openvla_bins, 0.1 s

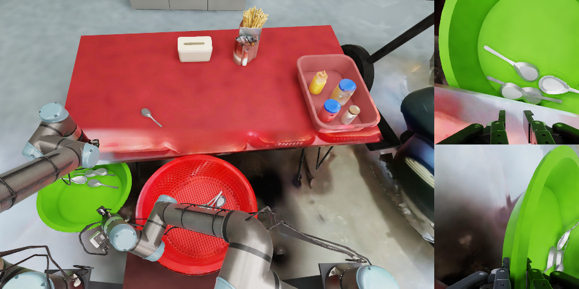R -456 293 1087, -53 -1 85, -48 -82 -32, 18. L -544 47 1124, -4 49 87, -95 27 -19, 26. Camera 1078, 3 -49 -87

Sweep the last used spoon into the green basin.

128 128 128 128 128 128 0 141 108 138 128 136 142 75
